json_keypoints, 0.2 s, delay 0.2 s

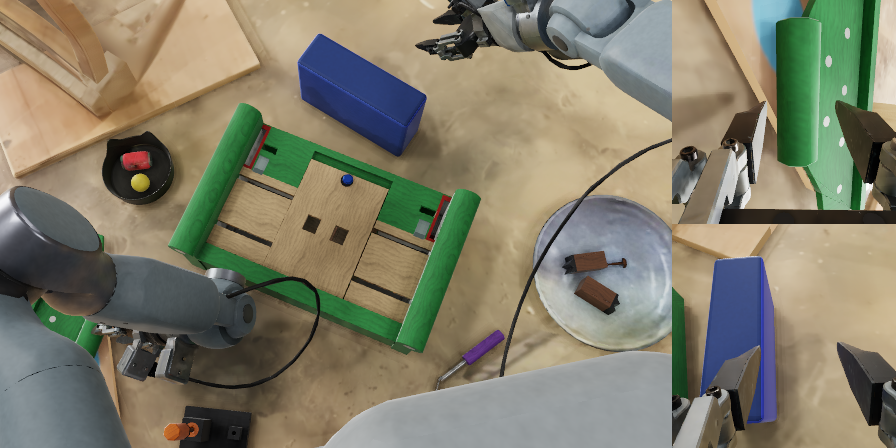R 654 -204 251, 47 48 -74, 71 -71 -1, 52. L 312 400 74, 12 72 -69, 36 61 70, 45. Camera 109 56 1221, 26 -5 -96, -20 -98 0
{"right": {"points": [597.8, -261.3, 339.8, 628.5, -178.5, 250.9, 679.5, -229.5, 250.2]}, "left": {"points": [297.1, 313.8, 156.8, 323.1, 419.8, 97.3, 300.0, 379.8, 51.4]}}

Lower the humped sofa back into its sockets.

{"right": {"points": [598.0, -261.4, 339.9, 628.8, -178.7, 251.0, 679.5, -229.5, 250.4]}, "left": {"points": [312.0, 340.7, 125.3, 337.9, 447.3, 66.7, 314.7, 407.1, 20.1]}}
